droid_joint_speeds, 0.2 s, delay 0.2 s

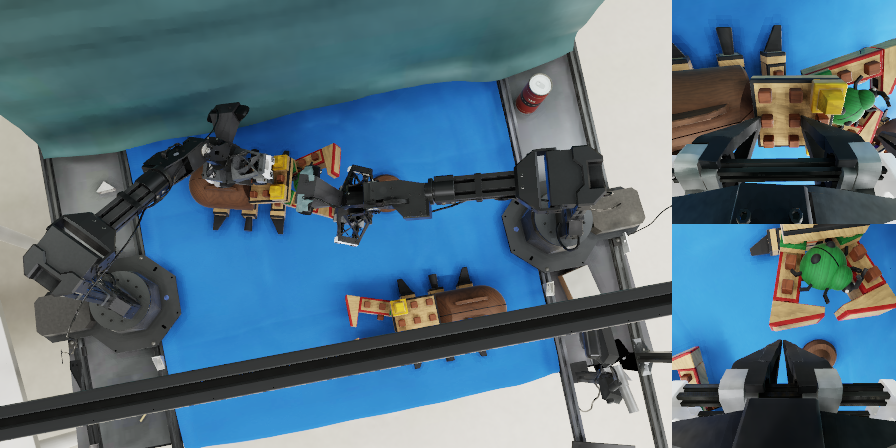R joints -11 12 2 -6 61 22, 89 -19 151, 15 18 -97, 93 -36 7, 0. L joints 45 1 30 -32 48 -12, 199 145 115, -9 -43 -90, -22 -87 44, 45. Camera -193 47 1399, 20 -3 -98, -18 -98 0

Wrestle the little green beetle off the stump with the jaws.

[0.00, 0.07, -0.09, -0.01, 0.07, 0.01, 1.00, -0.01, 0.00, -0.01, 0.00, 0.00, 0.00, 1.00]
